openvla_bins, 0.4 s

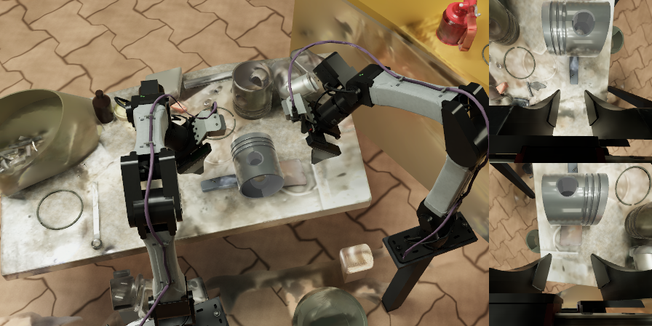R 155 -44 1409, -62 54 57, -21 -81 55, 87. L -108 -7 1384, 64 29 71, 22 82 -53, 52. Camera 1273, 1 -55 -84

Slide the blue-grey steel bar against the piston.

128 128 130 129 130 128 255 128 128 128 129 128 128 153
